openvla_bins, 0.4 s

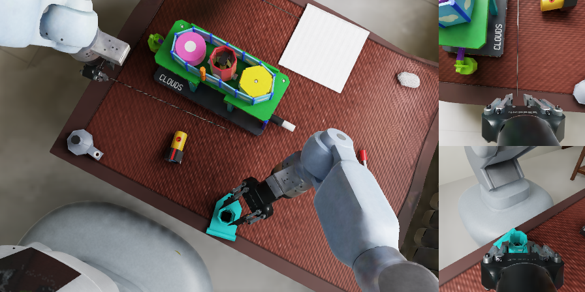R 16 156 1071, -62 46 63, -48 -86 15, 37. L -255 -167 1108, 0 15 99, -41 90 -14, 25. Camera 1118, 0 -15 -99

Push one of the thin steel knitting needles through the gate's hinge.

128 124 98 128 128 128 0 128 128 128 128 128 128 59
